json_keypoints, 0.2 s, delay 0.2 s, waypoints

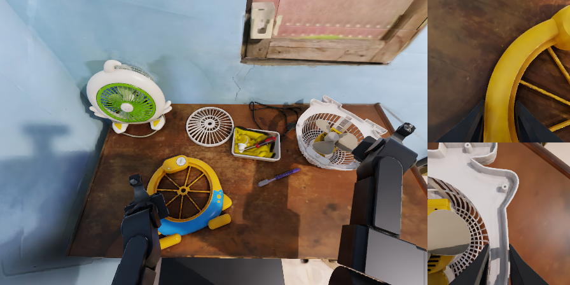R 482 -438 89, 37 -39 -84, -73 -68 -1, 22. L 359 229 15, 50 20 -84, 36 -93 0, 36. Base. Camera 219 24 622, 51 2 -86, 1 -100 -1
{"right": {"points": [437.7, -391.3, 189.9, 497.7, -423.2, 88.7, 466.8, -452.1, 88.3]}, "left": {"points": [299.0, 205.6, 116.2, 369.7, 203.0, 15.2, 349.3, 255.4, 15.2]}, "base": [0.0, 0.0, 0.000]}

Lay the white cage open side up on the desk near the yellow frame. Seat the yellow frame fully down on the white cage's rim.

{"right": {"points": [435.8, -391.4, 190.0, 487.6, -430.7, 88.6, 473.1, -444.3, 88.4]}, "left": {"points": [299.5, 203.5, 116.4, 363.2, 217.8, 15.2, 356.1, 236.5, 15.3]}, "base": [0.0, -0.1, 0.001]}
